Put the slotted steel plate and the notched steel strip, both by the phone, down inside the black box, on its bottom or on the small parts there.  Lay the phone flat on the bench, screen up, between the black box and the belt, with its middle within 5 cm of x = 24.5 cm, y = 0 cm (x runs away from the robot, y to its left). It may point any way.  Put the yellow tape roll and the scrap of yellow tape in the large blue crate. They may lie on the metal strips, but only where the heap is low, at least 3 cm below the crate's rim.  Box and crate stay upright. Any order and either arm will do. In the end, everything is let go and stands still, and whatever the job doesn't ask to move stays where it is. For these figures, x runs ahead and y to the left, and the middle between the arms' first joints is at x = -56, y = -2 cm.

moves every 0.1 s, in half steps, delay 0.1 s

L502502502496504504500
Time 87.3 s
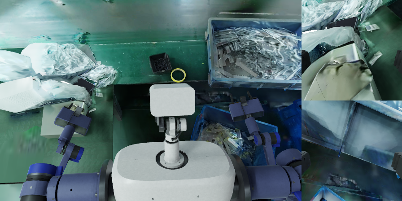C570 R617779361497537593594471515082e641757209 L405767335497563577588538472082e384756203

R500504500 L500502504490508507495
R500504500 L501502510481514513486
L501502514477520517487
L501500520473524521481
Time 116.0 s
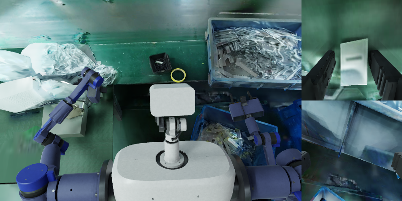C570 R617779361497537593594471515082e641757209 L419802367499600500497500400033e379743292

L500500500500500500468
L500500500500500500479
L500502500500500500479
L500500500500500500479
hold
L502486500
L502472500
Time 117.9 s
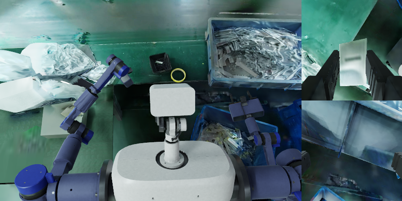C570 R617779361497537593594471515082e641757209 L463782386510598517561507421022e409740306

L608490546511458489490e594488507
L606490545511458489490e596482507
L608492544509456486490
L610490546509456488490
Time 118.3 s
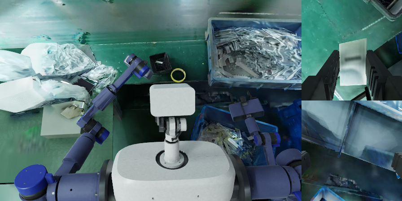C570 R617779361497537593594471515082e641757209 L486781396511595529585506448022e428737308

L602500545511460491490
L594510545511464491490
L564532537506478494490
L538546532504490496490
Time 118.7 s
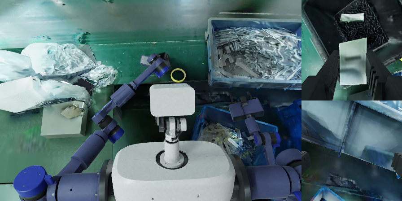C570 R617779361497537593594471515082e641757209 L506783406509592538597501475022e446728309

L519552525500494498490
L507550520
L505536516
L503526512
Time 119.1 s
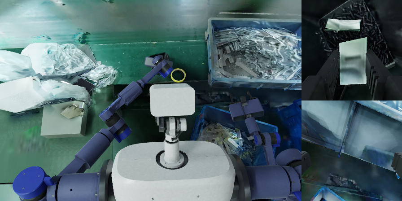C570 R617779361497537593594471515082e641757209 L509794411508592539598501480022e455721310

L504512504
hold
L500500500502500500514
L500500500500500500511
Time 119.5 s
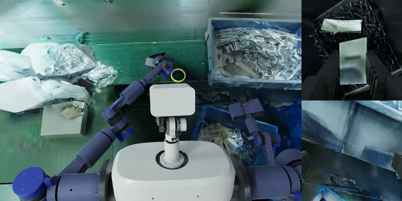C570 R617779361497537593594471515082e641757209 L510796412508591540598501479024e458718310

L500500500500500500506
hold
hold
hold
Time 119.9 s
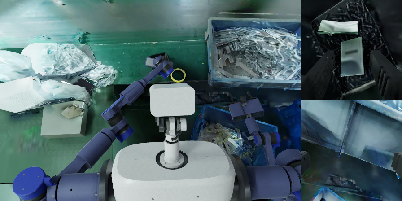C570 R617779361497537593594471515082e641757209 L510796412508591540598500479034e457719310

hold
L498484492
L499470486
L491452478
L488434469
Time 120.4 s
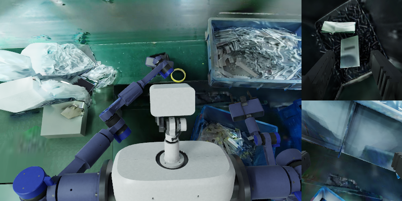C570 R617779361497537593594471515082e641757209 L510791410509591540598500479034e453723309

L452448459496482498495
L420464452492464496495
L402484453490458495493e438546489
L394498455488454495494e441542485
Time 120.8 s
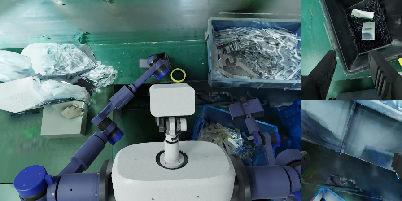C570 R617779361497537593594471515082e641757209 L499780401504592538600497497029e443732307

L392502454488452495492
L396500455490452495493
L394500455490454495492
L394500455490454495494
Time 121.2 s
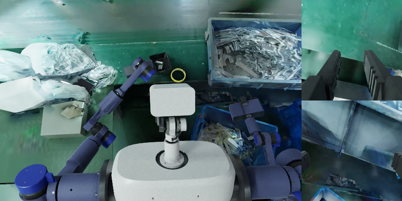C570 R617779361497537593594471515082e641757209 L476779391495595530594495534020e432741303

L394500455490452495492
L396500455490452493493
L396498455488452493494
L396498455488454495500
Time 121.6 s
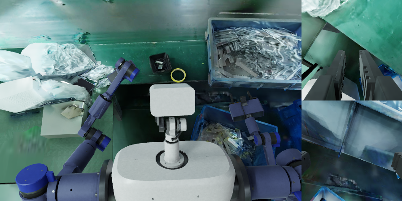C570 R617779361497537593594471515082e641757209 L453779381490598519575494566012e425747298

L396504457490454495500
L394510459490454495500
L401532469492464496492
L407552481494470496492e469522472
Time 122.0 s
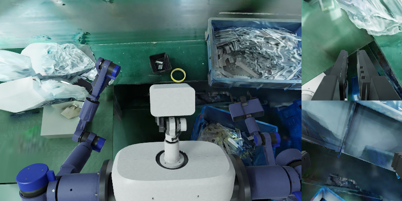C570 R617779361497537593594471515082e641757209 L431781372489599508548498588004e417751294

L424558492496480498500e475518477
L446556499498488500500
L466542502498494500500
L480532505
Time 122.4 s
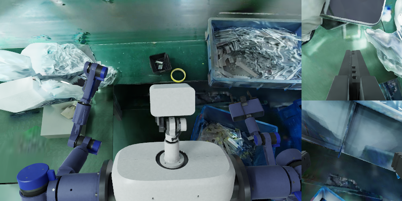C570 R617779361497537593594471515082e641757209 L416792371490599504536500593000e412754289

L490516503
hold
hold
hold
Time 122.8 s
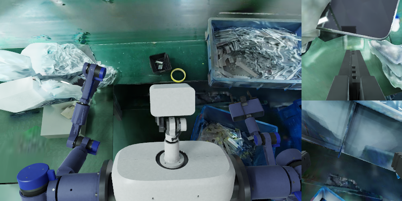C570 R617779361497537593594471515082e641757209 L414795371489599503535501594000e411755289

L498500500
L496502502
L494504502500502500500
L494504502
L494502502
L496500504
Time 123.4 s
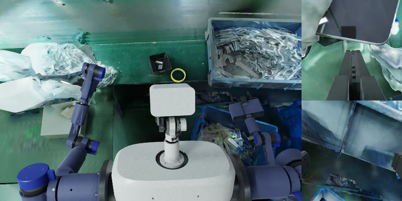C570 R617779361497537593594471515082e641757209 L413796372489599504536500593000e410755289

L496500504500502500500
L496500504
L496500504
L496500504
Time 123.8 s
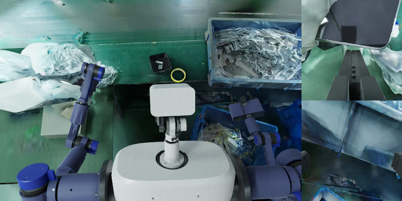C570 R617779361497537593594471515082e641757209 L413796372490599503537501593000e409754289

L496500506
L498500506
L500500506
L500500508
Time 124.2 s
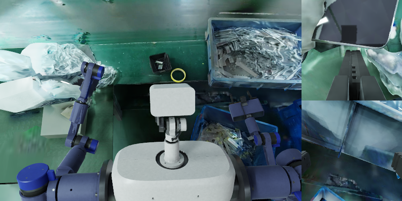C570 R617779361497537593594471515082e641757209 L412796373490599503537501593000e409754290

L500500506
L500500506
L498500506
L498498506
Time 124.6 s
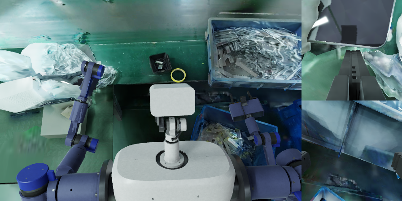C570 R617779361497537593594471515082e641757209 L412796374490599503537501593000e409753291

L500500508
L500500508
L498498506
L498498506
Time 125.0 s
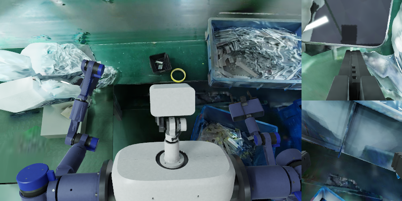C570 R617779361497537593594471515082e641757209 L413796376490599503537501593000e409753292

L500500508
L500500508
L498500506
L498500506
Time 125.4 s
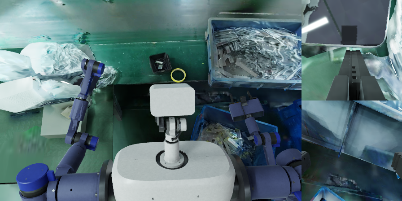C570 R617779361497537593594471515082e641757209 L413796377490599503537501593000e409752293

L498500506
L498498508
L498498508
L498500506
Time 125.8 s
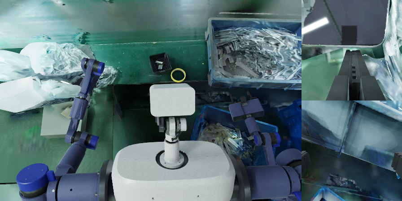C570 R617779361497537593594471515082e641757209 L412796378490599503537501593000e409751294

hold
hold
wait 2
L504490496502500506500
L510480493503500510500
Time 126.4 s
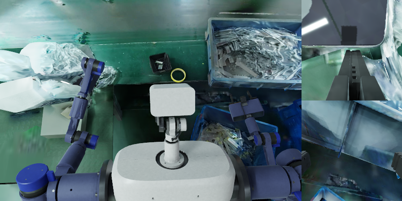C570 R617779361497537593594471515082e641757209 L412796379490599504537500593000e410751294

L506480494505502520540
L502484496508504530540
L500484496510506539540
L496486494510506543540
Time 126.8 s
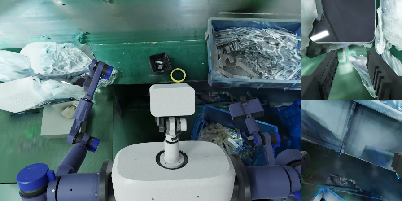C570 R617779361497537593594471515082e641757209 L412791379471595510538502592036e411752293

L492488498512504543538
L490492497512504543521
L488500499510506537506
L486508501508504530500
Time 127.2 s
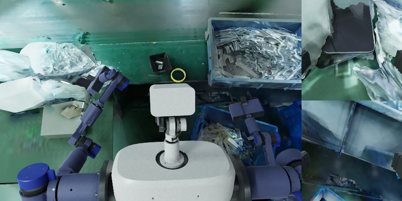C570 R617779361497537593594471515082e641757209 L411789378443580519540506591082e413753290

L486510503505502520500
L490512503503502514500
L494506502502500508500
hold
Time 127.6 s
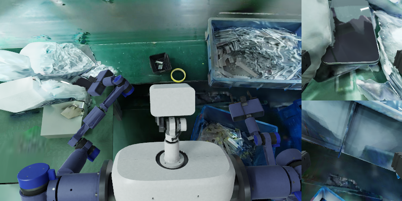C570 R617779361497537593594471515082e641757209 L408791379433570523540509591082e413754289

hold
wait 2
L492508500500496498500
L484514501498494498500
L484516503
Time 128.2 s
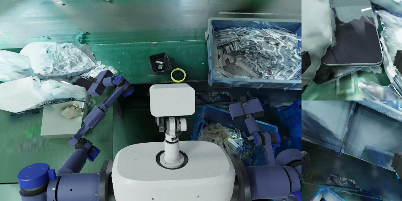C570 R617779361497537593594471515082e641757209 L407792379432570522539509592082e413754289

L486514503
L486514503
L486514503
L494508502
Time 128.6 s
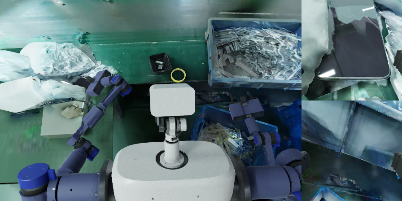C570 R617779361497537593594471515082e641757209 L404794380432570521538510592082e412754289

hold
L500500500500498500460
L500500500500498500460
L500500500500500500460
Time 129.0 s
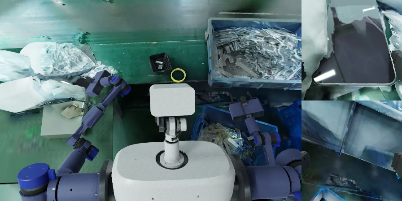C570 R617779361497537593594471515082e641757209 L403795380431570521538510592073e411754289

L500500500500500500460
L500500500500500500460
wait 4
L508490496504500504490
L516480493506500508490
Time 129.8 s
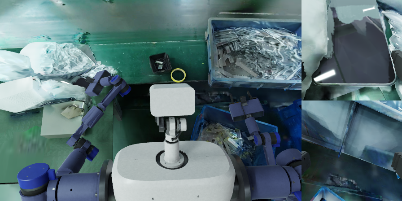C570 R617779361497537593594471515082e641757209 L403795380431570521537509592073e412754289

L531474488505502510490
L541470484505502510490
L559468479506504504490
L571466474506506498490
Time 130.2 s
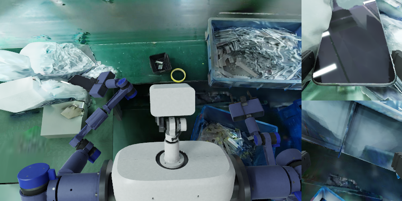C570 R617779361497537593594471515082e641757209 L410789377428564525538508592073e415755287

L581466482506518496490
L586466494504530498490
L577474514504542498490
L567478529504550496490
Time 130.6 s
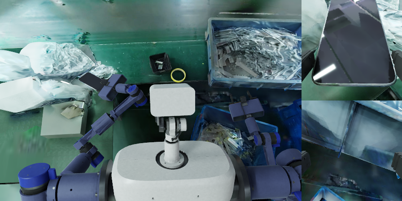C570 R617779361497537593594471515082e641757209 L428782374434564539554504584073e418756284

L556484535502550498490
L550486539502550498490e469506486
L544490542502550498490e463506486
L540496544502550498490
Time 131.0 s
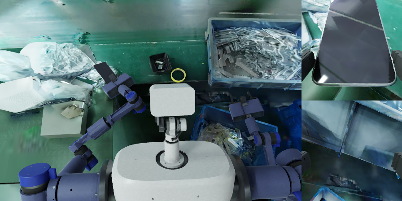C570 R617779361497537593594471515082e641757209 L441779382456565562582502557073e412758282

L536498548502550500490
L531500550502550500490
L527502551502550498490
L525504551500550500490
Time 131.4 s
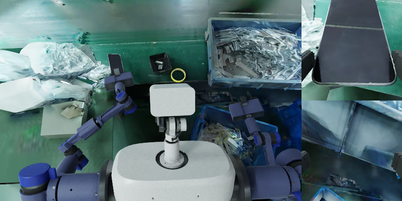C570 R617779361497537593594471515082e641757209 L449779393484565574598501521073e400756282

L521504553500550500490
L519504555502550498490
L519508555502550500490
L517506557500548500490e458458538
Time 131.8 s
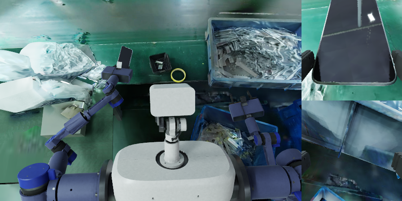C570 R617779361497537593594471515082e641757209 L455781405514565575598501481073e387750286

L519504557500550498490e465450548
L521502559502550498490
L521506559500548498490
L523510559500548498490
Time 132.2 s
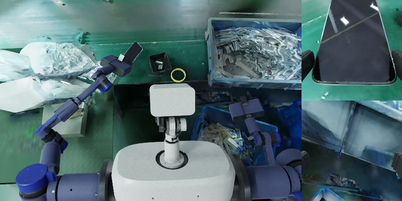C570 R617779361497537593594471515082e641757209 L460784416542565563583502444073e381739298

L533516558500540498490
L545520554498536498490
L554528535498522496490
L559532521496508496490
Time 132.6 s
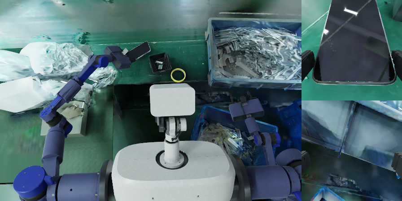C570 R617779361497537593594471515082e641757209 L467790427559565548561503421073e391727312

L551536515
L547530514
L533522512
L526514507
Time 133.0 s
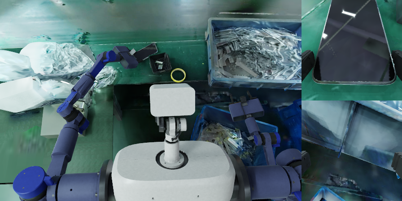C570 R617779361497537593594471515082e641757209 L476797430560566545559501419073e408726317

L516506505
L504500502
hold
hold
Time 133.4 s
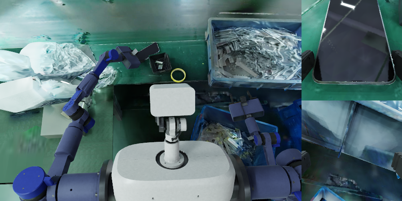C570 R617779361497537593594471515082e641757209 L479798431561566545559501419073e414725318

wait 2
L500502500
L500506500
L500506500500502500490
L502504500
L502504500
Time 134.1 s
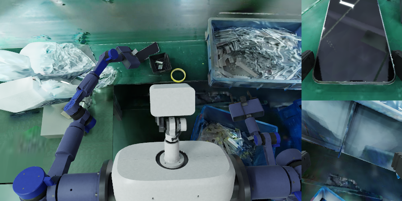C570 R617779361497537593594471515082e641757209 L479799432561565545559501419073e415724318

L502506500
L500506500
L500500500
L500500500
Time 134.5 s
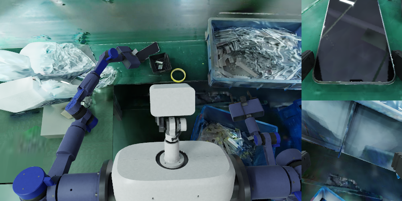C570 R617779361497537593594471515082e641757209 L479799432561565545559501419073e417724318

hold
hold
L500500500500500500514
L500500500500500500510
L500502500500500500507
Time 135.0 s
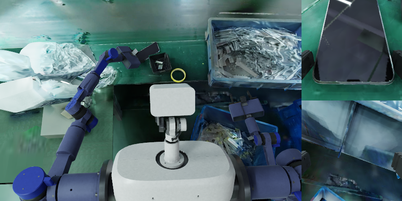C570 R617779361497537593594471515082e641757209 L479799432561565545559501419079e417724318

hold
hold
hold
L490486493
L483476487
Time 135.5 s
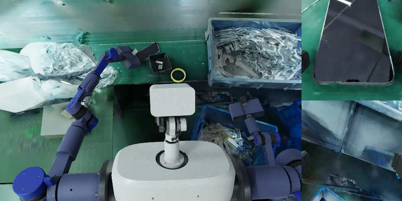C570 R617779361497537593594471515082e641757209 L479798432562565545559500419084e415724318

L463466476
L454454468
L442446453
L437442439
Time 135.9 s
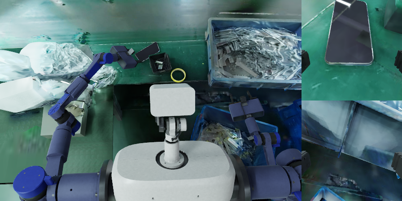C570 R617779361497537593594471515082e641757209 L473789426562564545559500419084e395727313

L441444439
L443450441
L454458454
L464468464
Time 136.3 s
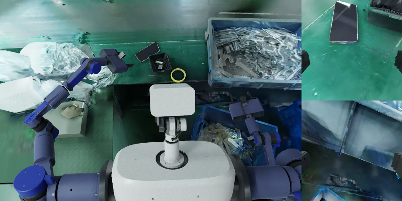C570 R617779361497537593594471515082e641757209 L462777413562565545559500419084e374727305

L475482479
L487490487e489506485
L494496494e498508492
hold
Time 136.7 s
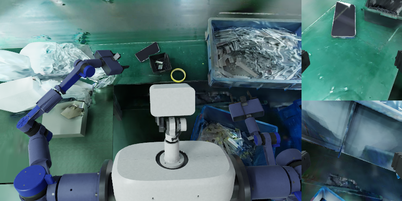C570 R617779361497537593594471515082e641757209 L457773408562565545559501419084e368727301

hold
hold
R486500499496498498500
R472500499492496498500
R448498497488492497494
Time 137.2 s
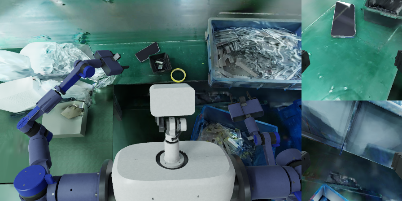C570 R616780361496540592594470517082e641757210 L457773408562565545559501419084e368727300

R428498496482490495494
R406496495476486493492
R392494494472484493494
R386492498470484490491
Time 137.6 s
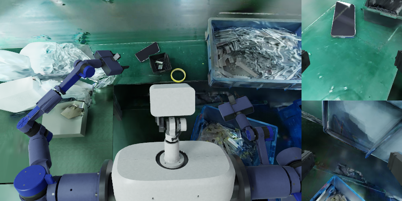C570 R599780360491554584590469530073e634762220 L457773408562565545559501419084e368727300

R382492500470484490493
R383494516468482492489
R386498532468480492492
R397500555468482490488
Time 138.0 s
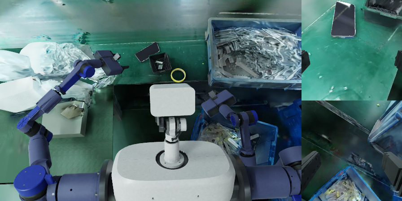C570 R574780361485574566583473549060e615768243 L457773408562565545559501419084e368727300

R406504571466482490491
R418508584470482492488
R429508594472484493491
R433508597470484490488
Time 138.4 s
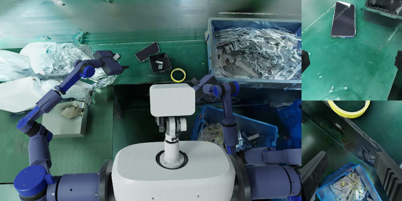C570 R555783377483588544573481565045e597763276 L457773408562565545559501419084e368727300

R433510597470482490491
R443510599470482492489
R453512600470484490492
R488522581476488493500
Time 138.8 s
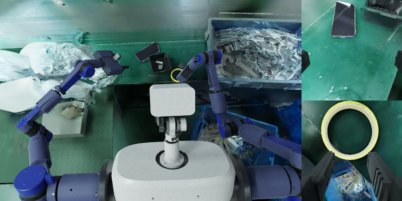C570 R542788397486597519562494578031e586745306 L457773408562565545559501419084e368727300

R519528563482490495500
R518534533492496498500
R506532506
R502518500
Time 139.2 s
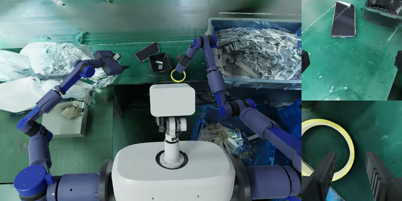C570 R542793409488599509558499582029e583728321 L457773408562565545559501419084e368727300

R502504500
R500500500
hold
R504510500
R506520500498498500500
